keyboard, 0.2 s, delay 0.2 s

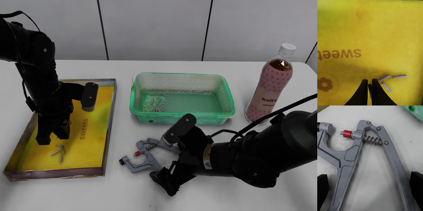R 30 429 273, -54 72 43, 64 1 77, 98. L -220 398 326, -1 100 -3, 8 -2 -100, 3. Camera 445, 1 68 73, 100 -1 0

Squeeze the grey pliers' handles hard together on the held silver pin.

L> x3
